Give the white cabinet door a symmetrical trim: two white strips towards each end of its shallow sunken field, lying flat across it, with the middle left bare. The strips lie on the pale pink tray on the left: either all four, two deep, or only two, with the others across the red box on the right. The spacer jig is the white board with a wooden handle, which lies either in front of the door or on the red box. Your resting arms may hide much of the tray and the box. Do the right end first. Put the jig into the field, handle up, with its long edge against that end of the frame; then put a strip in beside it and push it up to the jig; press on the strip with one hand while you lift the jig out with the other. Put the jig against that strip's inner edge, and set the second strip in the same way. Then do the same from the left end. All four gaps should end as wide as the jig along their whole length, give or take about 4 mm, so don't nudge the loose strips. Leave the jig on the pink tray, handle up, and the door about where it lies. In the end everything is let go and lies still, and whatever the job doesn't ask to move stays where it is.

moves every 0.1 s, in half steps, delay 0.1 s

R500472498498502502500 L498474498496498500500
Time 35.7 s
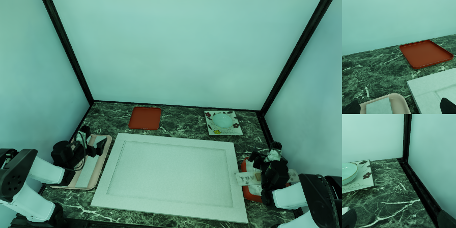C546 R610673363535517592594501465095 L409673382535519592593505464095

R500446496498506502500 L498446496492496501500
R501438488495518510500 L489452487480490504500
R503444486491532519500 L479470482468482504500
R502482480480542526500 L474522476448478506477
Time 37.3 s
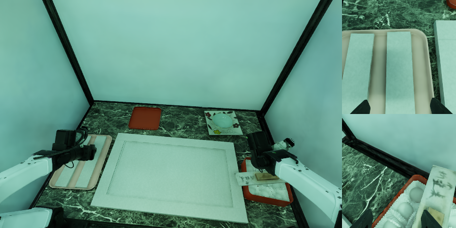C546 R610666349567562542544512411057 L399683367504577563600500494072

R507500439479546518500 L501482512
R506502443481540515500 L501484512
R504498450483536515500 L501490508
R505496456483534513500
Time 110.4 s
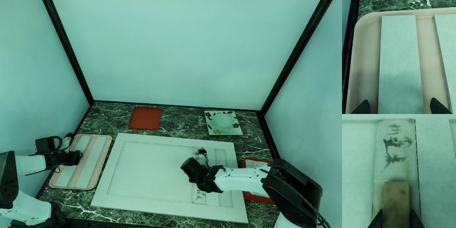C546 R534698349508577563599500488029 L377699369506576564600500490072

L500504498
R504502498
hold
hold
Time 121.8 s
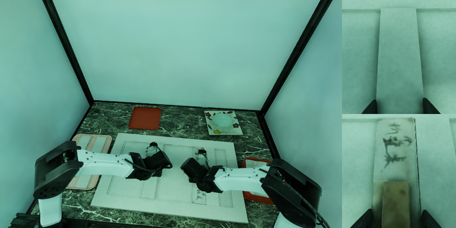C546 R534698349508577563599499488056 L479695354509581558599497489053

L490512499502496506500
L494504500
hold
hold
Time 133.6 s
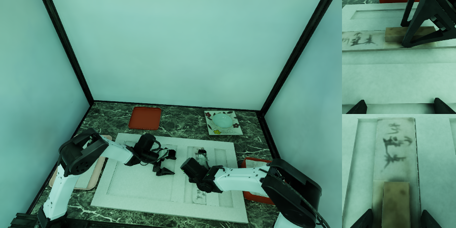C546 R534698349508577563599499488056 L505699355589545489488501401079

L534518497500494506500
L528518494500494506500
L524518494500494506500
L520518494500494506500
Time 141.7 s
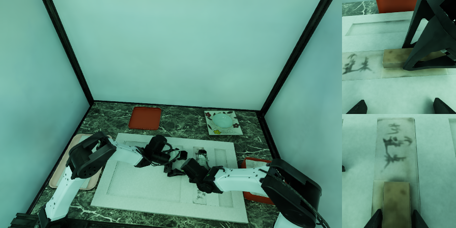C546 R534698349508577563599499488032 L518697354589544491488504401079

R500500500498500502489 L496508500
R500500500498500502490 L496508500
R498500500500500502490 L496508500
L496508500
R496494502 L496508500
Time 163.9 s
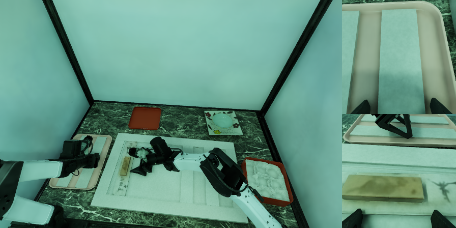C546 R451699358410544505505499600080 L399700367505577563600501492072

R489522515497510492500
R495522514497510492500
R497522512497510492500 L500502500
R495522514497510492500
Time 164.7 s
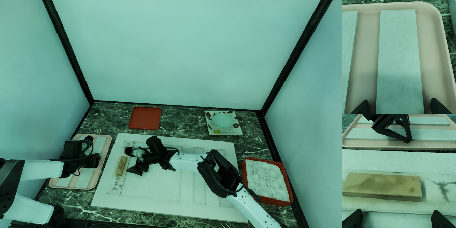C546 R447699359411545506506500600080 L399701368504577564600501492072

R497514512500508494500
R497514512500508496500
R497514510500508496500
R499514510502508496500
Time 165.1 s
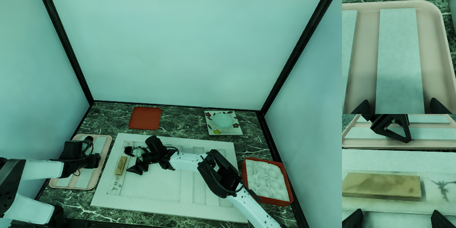C546 R447699359411546505506501600080 L399701368504577564600501492072

R499514510502508496500
R499514510502508496500
R499514510502508496500
R499514508500508498500
R499514508500506498500
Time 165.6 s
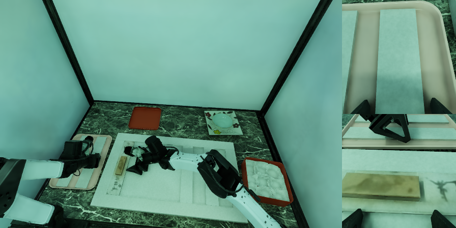C546 R447699360411546506507500600080 L399701368504577564600501492072

R498512506
R500512504
R502512502
R504512502
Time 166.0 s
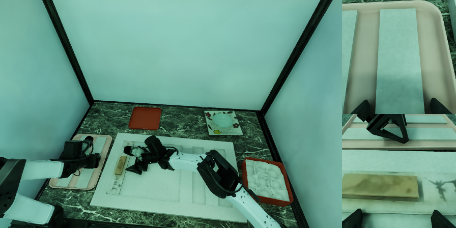C546 R446699360411546508509500600080 L399701368504577564600501492072

R504512502
R504512500
R504512500
R504512500
R504512500
R504512500
R504512500 L500500500500500500476
R504512500 L500500500500500500476
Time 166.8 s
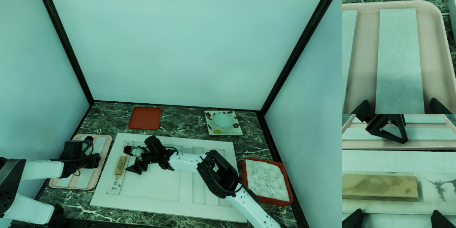C546 R446699360411546508509500600080 L399701368504577564600501492067

R504512500 L500500500500500500485
R504512500 L500500500500500500495
R504512500 L500500500500500500495
R504512500 L500500500500500500495
R504512500 L500500500500500500505
R504512500
R504512500 L500498502
R504512500 L500496502
R504512500 L500494502502500500500
R504512500 L500494502
R504512500 L500494502
R504512500 L500494502
R504512500 L500494502
R504512500 L500494502
R504512500 L500494502
R504512500 L500494502
R504512500 L500494502
R504512500 L500494502
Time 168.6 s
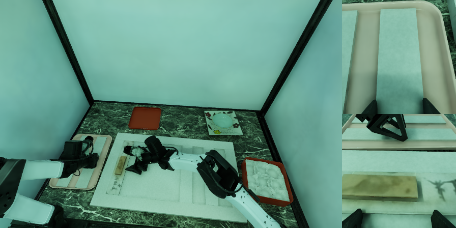C546 R446699360411546508509500600080 L399701368504577564600501492053

R504512500 L500496502
R504512500
R504512500
R504512500
R504512500
R514506499 L500492504504500500500
R524500498 L500486506
R522476500502500500500 L501476510510500499500
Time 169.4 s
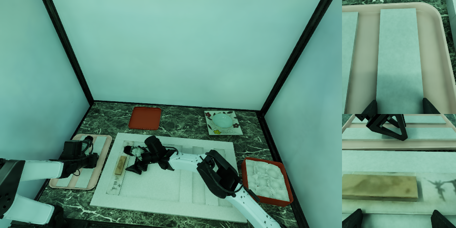C546 R446699360411545508509500600080 L399700368504576565600501492053

R518450501504500504500 L501470512512500499500
R516422503506500504500 L501464514514500499500
R512394505509500507500 L501462514516500499500
R511394507511500509500 L501472512512500499500
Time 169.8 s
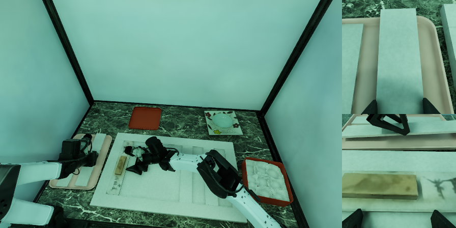C546 R447699360411545510511500599080 L399696369505573569600501492053

R523376506511498511500 L508452505506500500500
R533356506511496513500 L516432501
R529356506513496515500 L514436501
R527348512515496517500 L538446503500498498500
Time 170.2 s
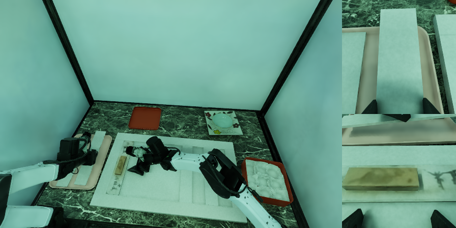C546 R450697359413549510512501599080 L401689369506570571600501491053

R527352512515494519500 L555478490492496501500
R537362511513496515500 L579494478486498501500
R533374513511496515500 L555490488490494501500
R545382513511496515500 L548488494494488500500
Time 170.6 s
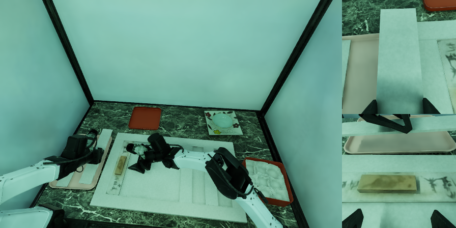C546 R452690358413548510512500599080 L412685367509572569599500486053

R557390512511494515500 L552492496494486500500
R569398505509494511500 L567498491494488502500
R555394508511492515500 L558498494496490500500
R561394507511492515500 L552496496496488500500
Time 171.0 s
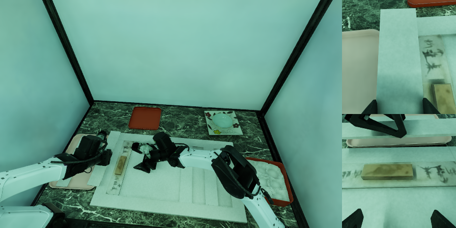C546 R459689358415551511513501599080 L423685364510574566599500485053

R570400501509490515500 L552494496496486502500
R586410493507490513500 L570494495496488502500
R570406501509490515500 L560496495496490502500
R560404501511492515500 L554498496496488502500
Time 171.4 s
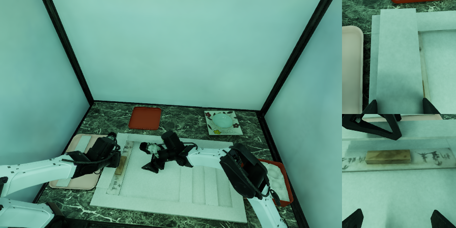C546 R469689357416553510514504599080 L434685361510576564599500485053

R552406500513490515500 L554498496496488502500
R558416494511490513500 L570498493496490504500
R546416494511490515500 L558498494498492502500
R532414502511490517500 L554506494496490504500
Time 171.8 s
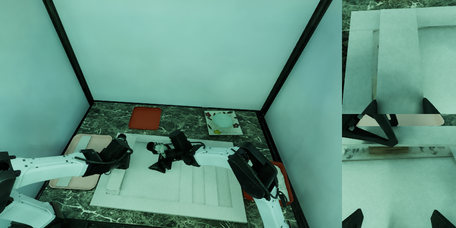C546 R477688357417554509514504599080 L445685359510578561599499485053

R516414503511490517500 L550514494496488504500
R510416499511490517500 L558518494496490506500
R508416501511492517500 L550514494498492504500
R508414501511492517500 L524522500500490504500
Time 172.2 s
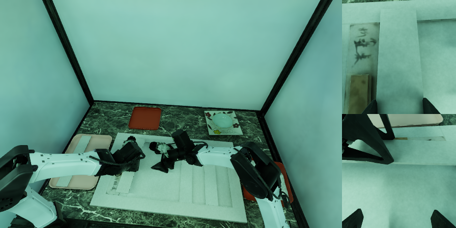C546 R479688357417554509513504599080 L455687356509581559599499486053

R506418502511492517500 L505526508502490504500
R504432502509494513500 L497532510504492504500
R502458500507496510500 L501530510504494504500
R498486498 L499528510504494504500
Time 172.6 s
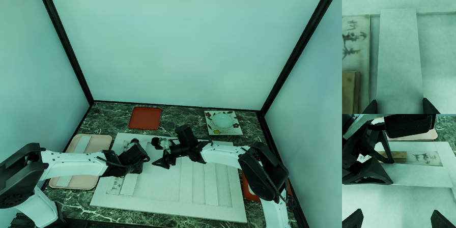C546 R480678357413548509510501599080 L457691356508581558599499488053

R498504498 L494528506504494506500
R498506500 L492528505504496506500
R498504502 L492526505504496506500
R498504502 L490526505504496506500
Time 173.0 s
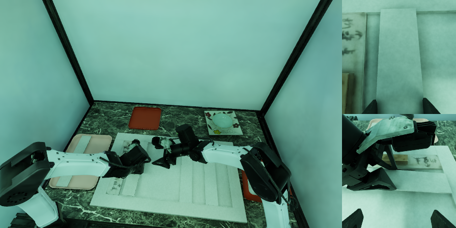C546 R480677357412547508509500600080 L458693356508581558599498488053

R498504502 L492526505504496506500
R498504502 L490528503504496506500
R498506502 L490524503502496506500
R500506502 L490518505502496506500
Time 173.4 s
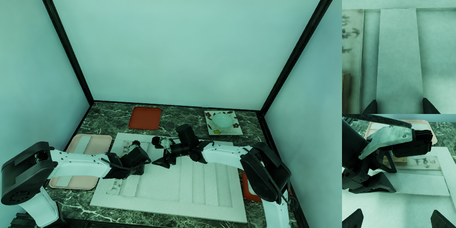C546 R480676357412547508509500600080 L458695356509581558599498488053

R500506502 L490514505502496506500
R500506504 L490512505502496506500
R500506502 L490514505502496506500
R500506502 L490514505502496506500
R500506502 L490512503502496506500
R500506502 L490506503502498506500
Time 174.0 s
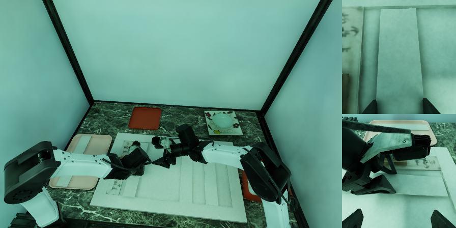C546 R480676357412547508509499600080 L458697356507581558599499489053

R502506504 L494502500
R500506502
R500506502
R500504500
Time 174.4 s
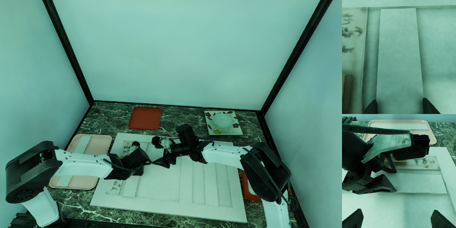C546 R480676357412547509510499600080 L457697357505580559600501490053

R500504500
R500504500
R500504500
hold
hold
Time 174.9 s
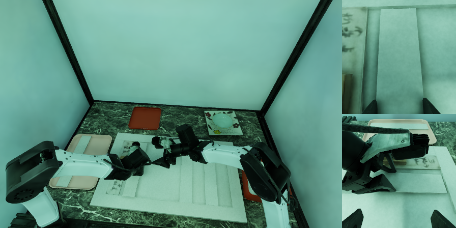C546 R480677357412547509510499600080 L457697357505580559599501490053

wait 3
L498502504
L498502506
L499502510
L499502514502500500500
L499502516
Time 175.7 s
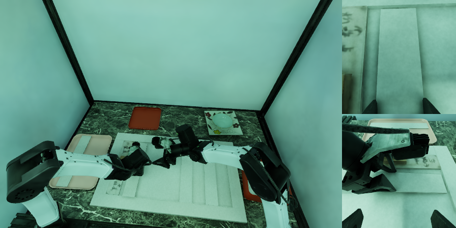C546 R480677357412547509510500600080 L457697357505580559599501490053

L499502516
L499504512
L499508508504500500500
L498508506
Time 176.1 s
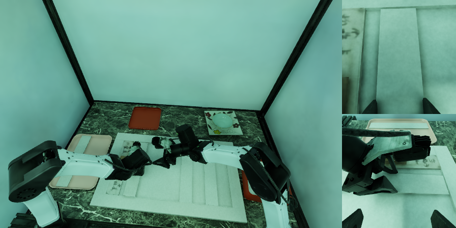C546 R480677357412547509510500600080 L458698357506579560599501489053

L496510502506500500500
L496506502
L496502500504500500500
hold
